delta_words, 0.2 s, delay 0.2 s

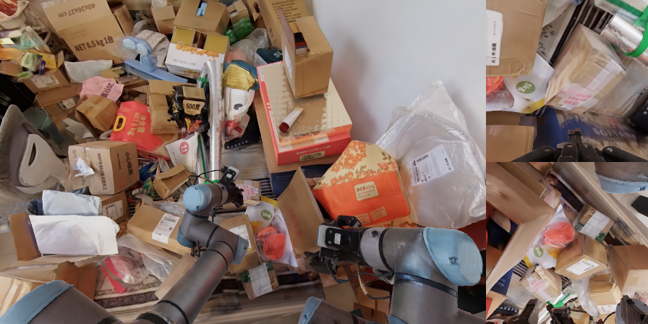R 190 618 167, -39 87 31, -63 -1 -77, 88. L -9 857 430, 42 78 46, -54 -20 82, 0. Camera 1115, 0 83 56, 100 0 0

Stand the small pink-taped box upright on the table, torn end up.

R right 0 tipaway 0 L right 6 down 77 near 10 tipnear 7 ccw 12 tipright 7 open 1
